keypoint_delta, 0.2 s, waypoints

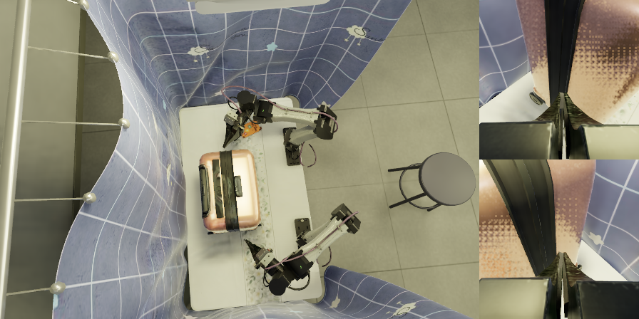R -76 1224 373, -53 4 -84, -85 0 53, 0. L 15 1230 -14, -73 5 68, 68 -5 73, 0. Camera 1528, -1 97 25, 100 1 0

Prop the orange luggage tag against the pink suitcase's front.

R497501500508500497507501495 L503497499498499499498497498
